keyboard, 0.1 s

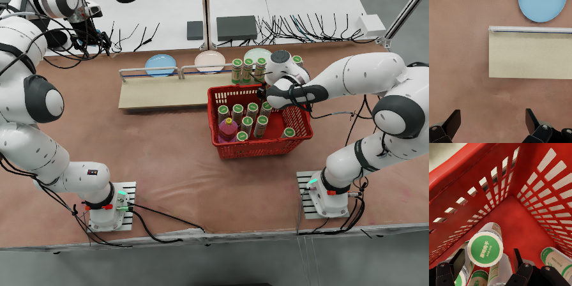R 250 995 690, 7 99 8, 80 -1 -60, 70. L -535 767 811, 0 100 -9, 100 0 8, 89. Camera 1165, -2 90 44, 100 2 0

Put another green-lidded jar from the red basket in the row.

R> x1
